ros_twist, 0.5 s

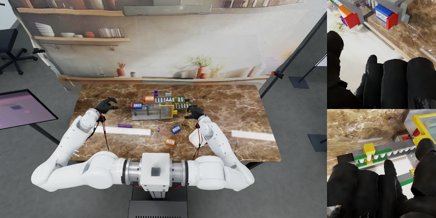R 484 -197 143, 19 83 -52, -95 29 12, 45, tips -4 -111 212, 8 -174 198, -24 -127 100, -12 -128 91, 9 -120 81. L 464 303 264, 25 -90 -35, 86 37 -35, 52, tips -39 112 206, -24 173 201, -28 125 101, -16 123 93, 2 118 87. Camera -164 -33 1264, 53 1 -85, 3 -100 0

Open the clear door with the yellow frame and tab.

right_twist: {linear: {x: 0.035, y: 0.073, z: -0.049}, angular: {x: -0.10, y: -0.13, z: 0.03}}
right_gripper: {position: 0.044}
right_thumb: {thumb_x: 0.000, thumb_y: 0.000, thumb_z: 0.000}
right_index: {index_x: 0.000, index_y: 0.000, index_z: 0.000}
right_middle: {middle_x: 0.000, middle_y: 0.000, middle_z: 0.000}
right_ring: {ring_x: 0.000, ring_y: 0.000, ring_z: 0.000}
right_little: {little_x: 0.000, little_y: 0.000, little_z: 0.000}
left_twist: {linear: {x: -0.077, y: 0.058, z: 0.008}, angular: {x: 0.09, y: 0.14, z: -0.25}}
left_gripper: {position: 0.051}
left_thumb: {thumb_x: 0.000, thumb_y: 0.000, thumb_z: 0.000}
left_index: {index_x: 0.000, index_y: 0.000, index_z: 0.000}
left_middle: {middle_x: 0.000, middle_y: 0.000, middle_z: 0.000}
left_ring: {ring_x: 0.000, ring_y: 0.000, ring_z: 0.000}
left_little: {little_x: 0.000, little_y: 0.000, little_z: 0.000}
